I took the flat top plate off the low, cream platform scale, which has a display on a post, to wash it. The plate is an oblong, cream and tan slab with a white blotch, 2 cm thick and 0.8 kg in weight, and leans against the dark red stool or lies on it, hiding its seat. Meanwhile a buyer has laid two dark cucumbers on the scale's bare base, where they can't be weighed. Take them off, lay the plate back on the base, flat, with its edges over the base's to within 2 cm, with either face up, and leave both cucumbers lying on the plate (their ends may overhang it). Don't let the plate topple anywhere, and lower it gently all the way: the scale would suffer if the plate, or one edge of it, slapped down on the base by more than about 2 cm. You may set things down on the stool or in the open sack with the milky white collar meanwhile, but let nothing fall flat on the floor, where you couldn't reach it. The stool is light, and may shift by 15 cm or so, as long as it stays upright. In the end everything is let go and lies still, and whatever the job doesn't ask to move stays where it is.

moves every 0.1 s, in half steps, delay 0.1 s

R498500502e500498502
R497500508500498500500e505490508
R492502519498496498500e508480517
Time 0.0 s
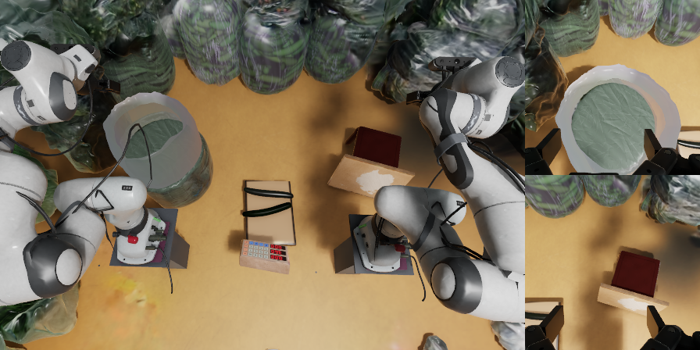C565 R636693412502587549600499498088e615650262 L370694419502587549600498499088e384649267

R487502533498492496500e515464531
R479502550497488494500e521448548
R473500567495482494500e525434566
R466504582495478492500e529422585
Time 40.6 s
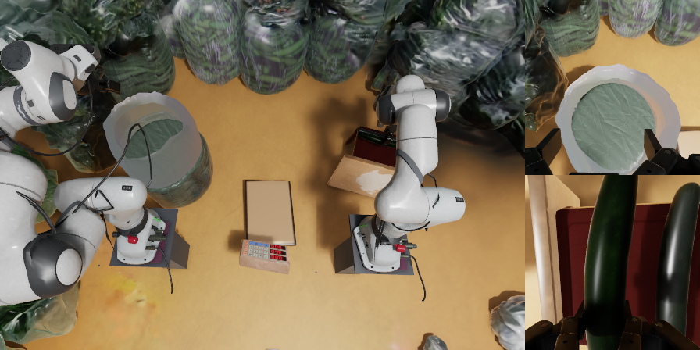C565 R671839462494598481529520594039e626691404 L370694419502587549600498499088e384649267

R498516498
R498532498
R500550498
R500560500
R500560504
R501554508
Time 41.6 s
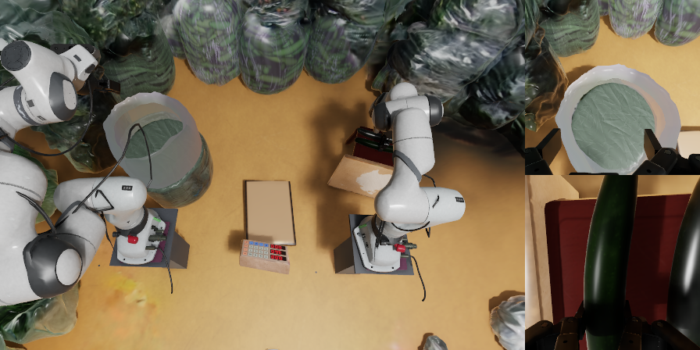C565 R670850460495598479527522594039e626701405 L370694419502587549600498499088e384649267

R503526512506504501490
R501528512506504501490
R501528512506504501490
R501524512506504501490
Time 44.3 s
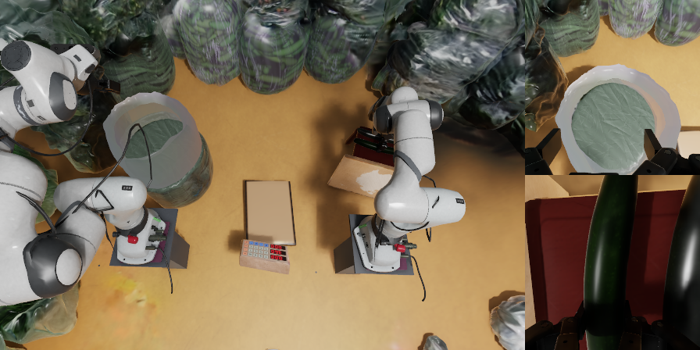C565 R670855462494598482529519594039e629705405 L370694419502587549600498499088e384649267

hold
hold
hold
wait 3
R500500500498500500520
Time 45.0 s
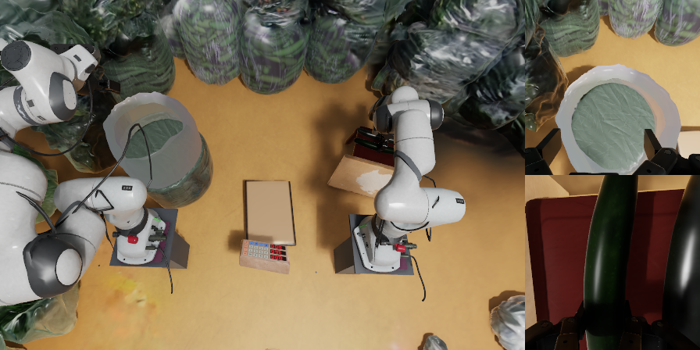C565 R671855462495598482529519594039e629705405 L370694419502587549600498499088e384649267

R498498500498500500520
R498498500498500500520
R498500498498500502513
R495480494
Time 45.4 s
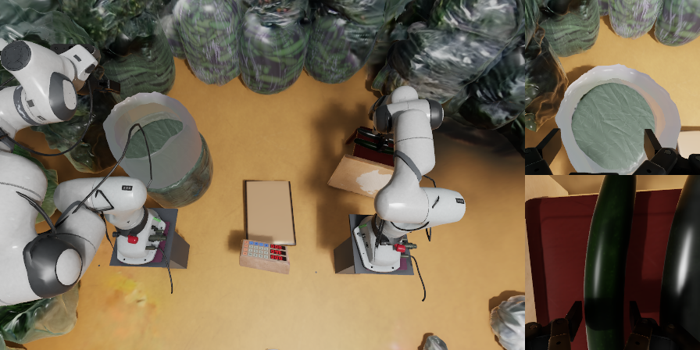C565 R671854462495598482529518594057e628704405 L370694419502587549600498499088e384649267

R497458492
R491420475
R486388457496500502500
R475396430492498505500
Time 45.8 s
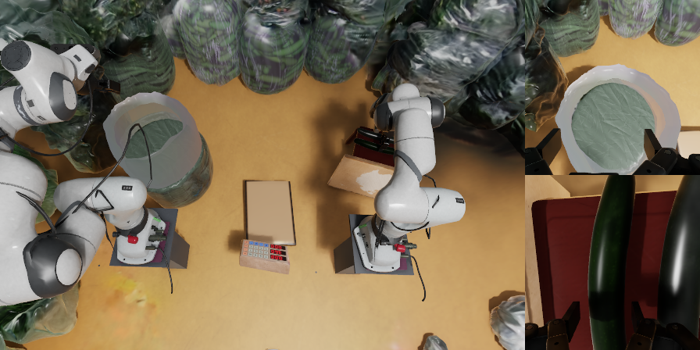C565 R672849462495598482530519594059e628700405 L370694419502587549600498499088e384649267

R467418415493496507500
R466446409493496507500
R473468416492496505500
R484482439
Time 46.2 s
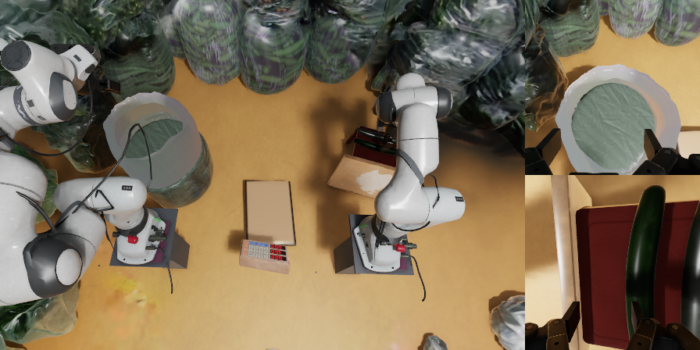C565 R668837453493597478530523593059e624686403 L370694419502587549600498499088e384649267

R489490457
R495496468
R498498476
R498500480504496500500
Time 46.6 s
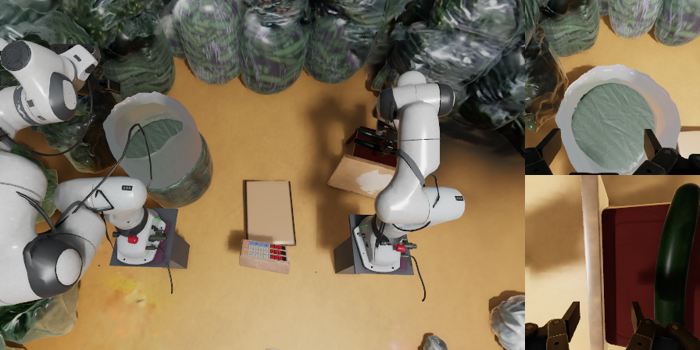C565 R665836444492596474530527592059e623681402 L370694419502587549600498499088e384649267

R499500486
R497500490
R497500492504496502500
R497500492504496502500
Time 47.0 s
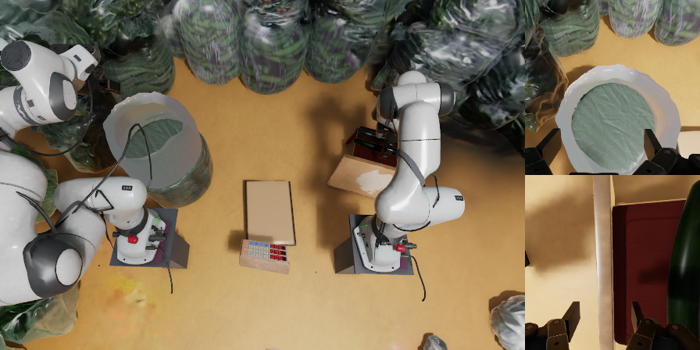C565 R665836440492596473529528591059e622680402 L370694419502587549600498499088e384649267

R498500498506496501500
R500502504506496501500
R501502510508496499500
R501502512508498499500
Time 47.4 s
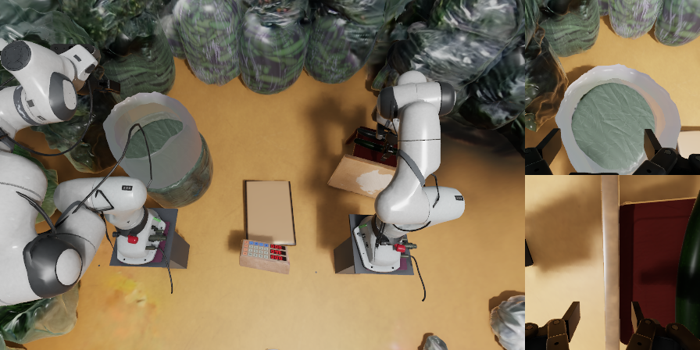C565 R665836438492596472529529591059e622679402 L370694419502587549600498499088e384649267

R501502514508498499500
R501502514506498501500
R499502512506498501500
R497502508
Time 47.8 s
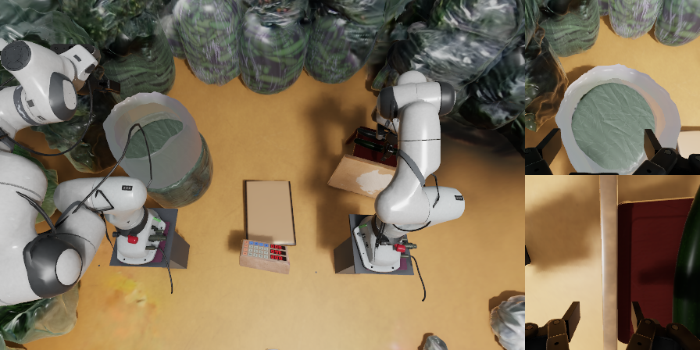C565 R665836439493596473528528592059e622679402 L370694419502587549600498499088e384649267

R497502506
hold
hold
hold
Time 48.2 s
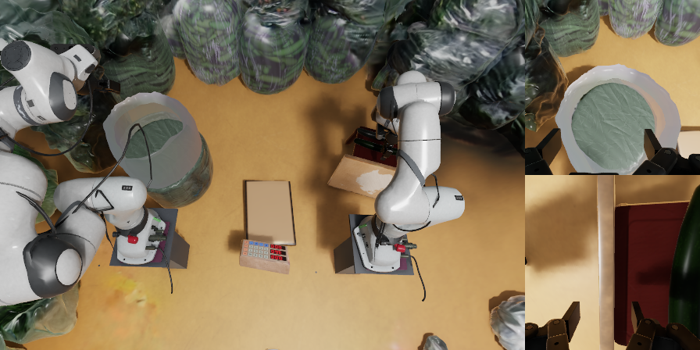C565 R665836440493597475528526593059e622679402 L370694419502587549600498499088e384649267

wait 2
R499520494
R497540486
R496564480
R498578478
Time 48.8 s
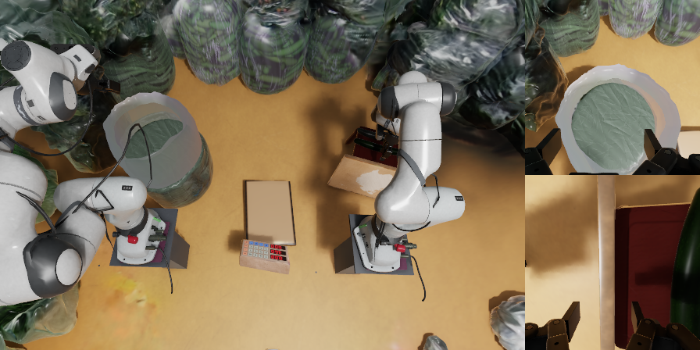C565 R664837439492597476528526593059e623679402 L370694419502587549600498499088e384649267

R502584480
R504580483
R508562495
R508554503
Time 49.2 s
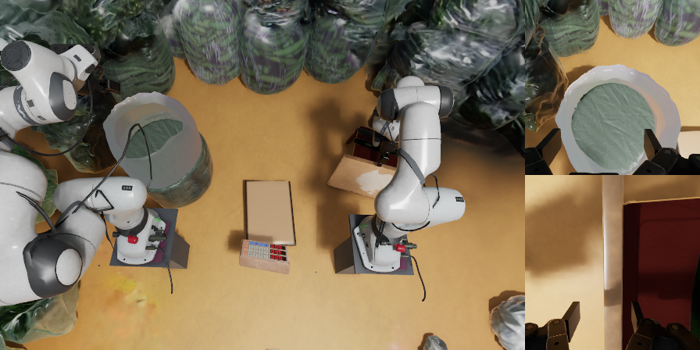C565 R662846435491597475528526592059e624684403 L370694419502587549600498499088e384649267

R509548507
R509544507
R509544505
R508544503
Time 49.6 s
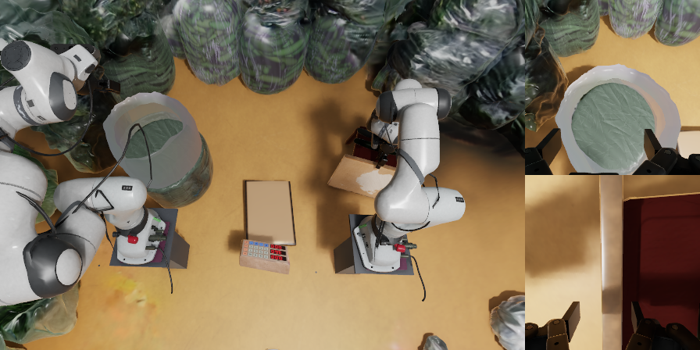C565 R662850434492597475528526592059e624687404 L370694419502587549600498499088e384649267

R508544501
R506544501
R506540503
R509534505
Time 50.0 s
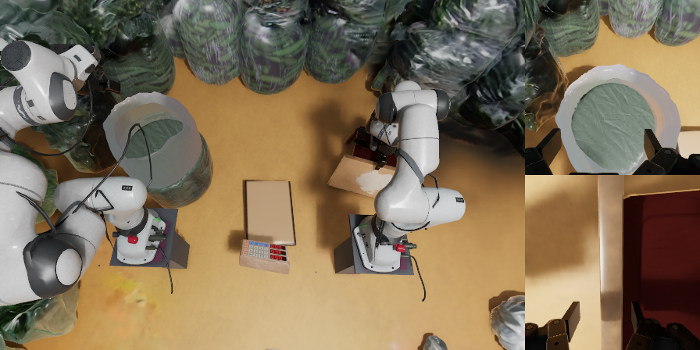C565 R662852433492597475528526592059e625689404 L370694419502587549600498499088e384649267

R509530507
R509526507
R509524507
R508522503
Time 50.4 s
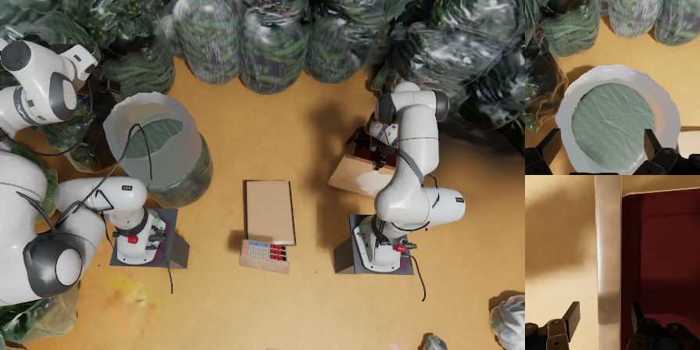C565 R662854434492597476528526592059e625691404 L370694419502587549600498499088e384649267

R506516501
R504510500
hold
hold
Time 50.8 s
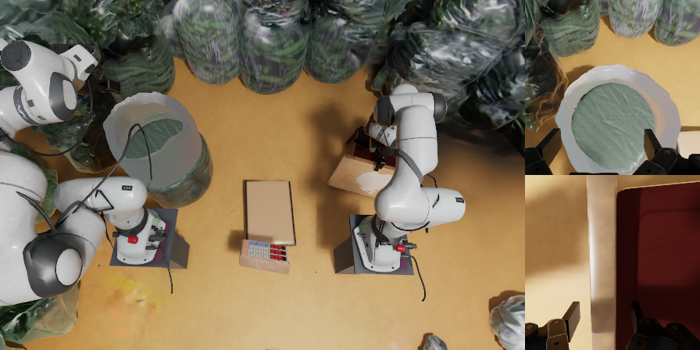C565 R663857434492597475528526593059e625694405 L370694419502587549600498499088e384649267

hold
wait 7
R502498502500500500460
R502498502500500500460
R502498500500500500460
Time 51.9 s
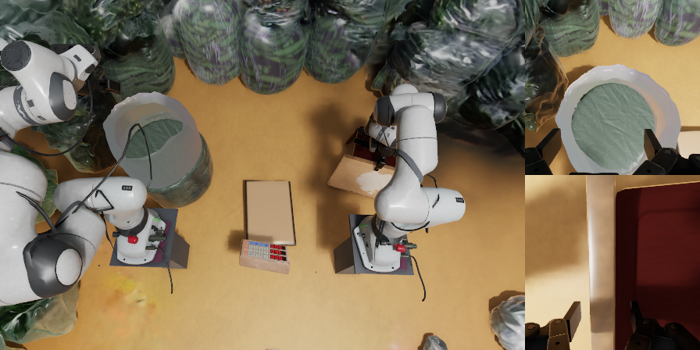C565 R663857435492597476528525593052e625694405 L370694419502587549600498499088e384649267

R501498494498500500460
R499498490498500500463
R502498496498500498472
R502498502500500498479
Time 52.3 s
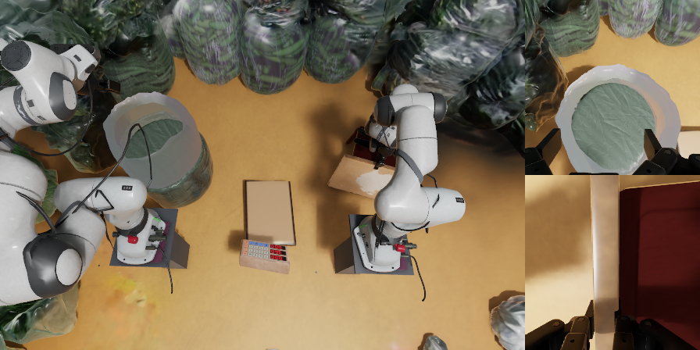C565 R663857434492597475528526592022e625694405 L370694419502587549600498499088e384649267

R502498502500500498479
R502498502500500498479
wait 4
R500474496
R499450490
R480410484500504500490
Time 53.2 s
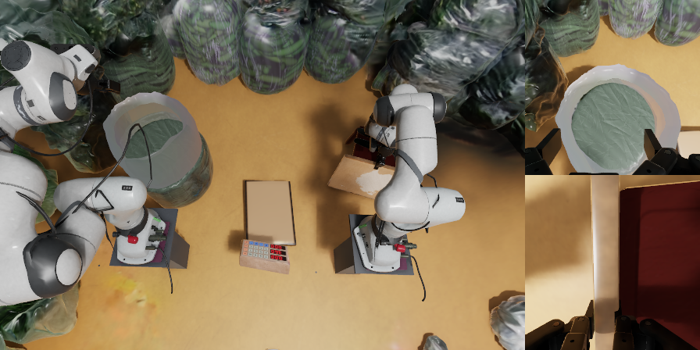C565 R663857434492597475528526592022e624693405 L370694419502587549600498499088e384649267

R460372478498508502490
R427364479496512504490
R399370480495518507490
R381384478493520511490
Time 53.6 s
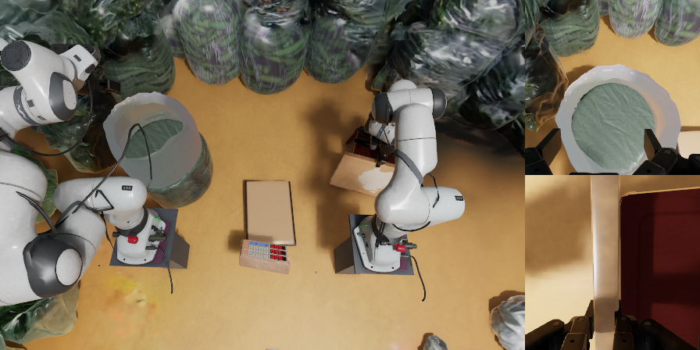C565 R661848434495597475530525592022e620687404 L370694419502587549600498499088e384649267

R401410474491518511490
R404422468491518511490
R408428465489522511490
R400428464489524511490
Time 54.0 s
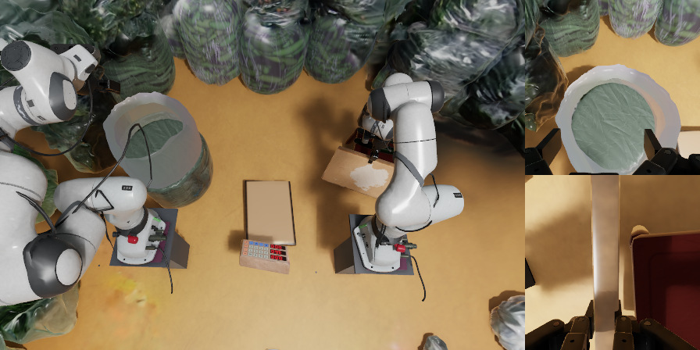C565 R648840434492596474536527589022e613678401 L370694419502587549600498499088e384649267

R414432469491520511490
R406434469491520511490
R400434464489524513490
R389436459490526515490
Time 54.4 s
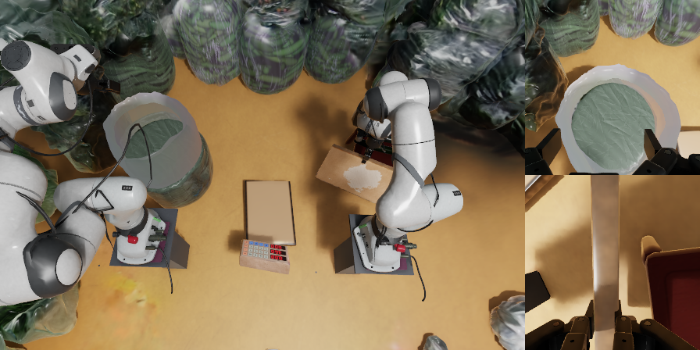C565 R638837432489595472543530585022e609675399 L370694419502587549600498499088e384649267

R406440464491522515490
R401444460490522515490
R397446454490526515490
R388446449488528515490
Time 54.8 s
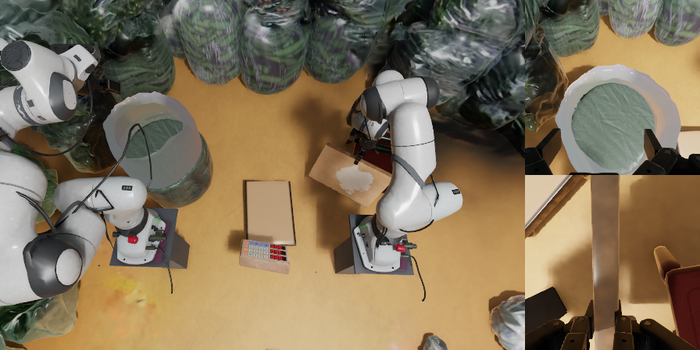C565 R627835429485594470551533579022e605672397 L370694419502587549600498499088e384649267

R405448456490522515490
R403450452490524515490
R398452448490526517490
R392454443490530517490
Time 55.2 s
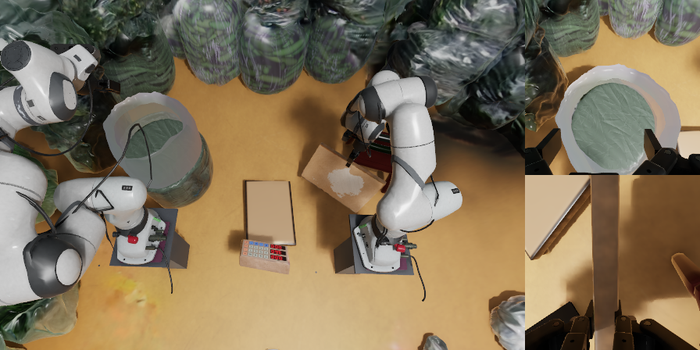C565 R616835425479593469558537572022e602670396 L370694419502587549600498499088e384649267

R408452451492524517490
R406452451492524517490
R404454452491524515490
R394454449492528517490
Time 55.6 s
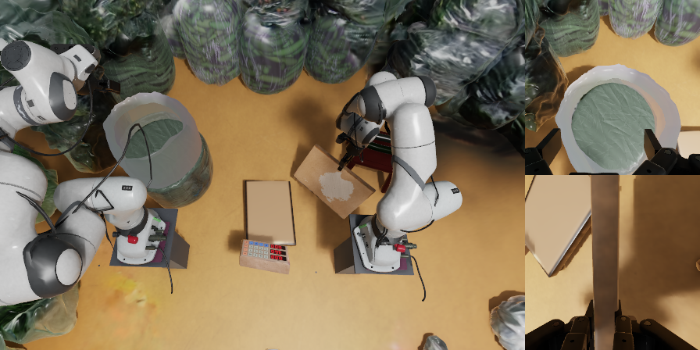C565 R605836419471591468564542564022e601669395 L370694419502587549600498499088e384649267

R411454455493522515490
R411454453493522515490
R409456453493524515490
R401456452493528515490
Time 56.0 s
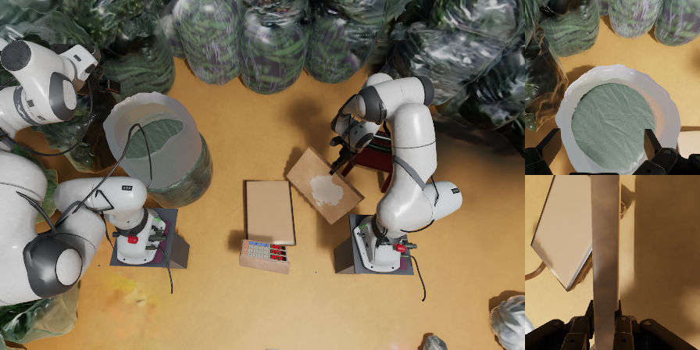C565 R593836413464588469569547555022e600669395 L370694419502587549600498499088e384649267

R415454461495524513490
R413454459495524515490
R411454459495526515490
R403454456494528517490
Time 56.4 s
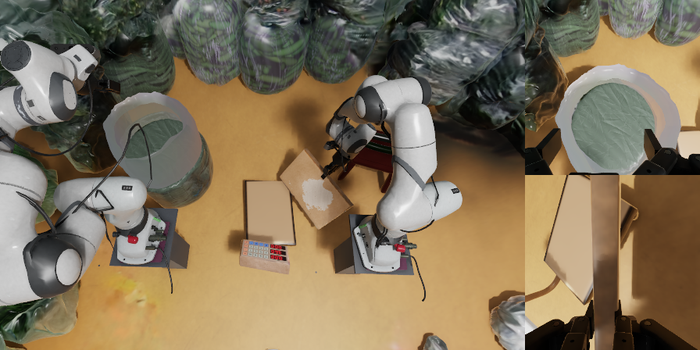C565 R582837407458586471573551546022e598669394 L370694419502587549600498499088e384649267

R420452464496520517490
R418454462498520516490
R414456463498522516490
R403460458498526518490
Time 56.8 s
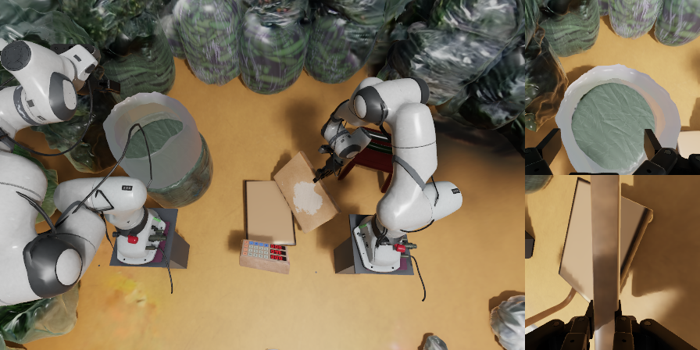C565 R572837402452584474576555536022e597669394 L370694419502587549600498499088e384649267

R420460464498520516490
R418464462500518518490
R416466462500520518490
R405468460500524518490
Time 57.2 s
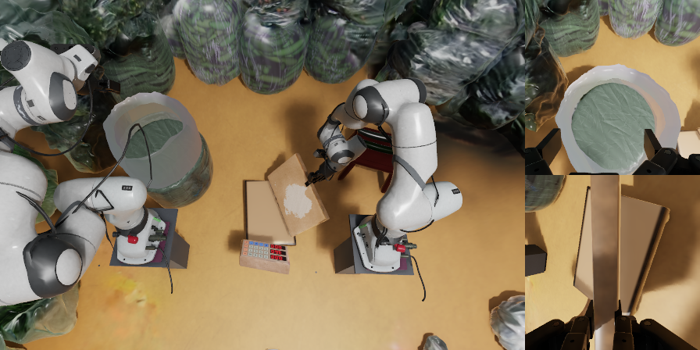C565 R561837396446581479577558526022e596669394 L370694419502587549600498499088e384649267

R420468468500518516490
R416468466500518516490
R412468467500520518490
R402468464502524518490
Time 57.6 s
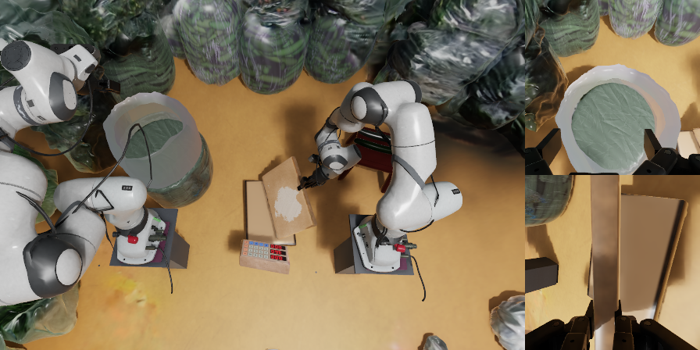C565 R551838391441579484577561517022e595672394 L370694419502587549600498499088e384649267

R415468473502516518490
R409472473502514518490
R405476480502514518490
R402480484504514518490
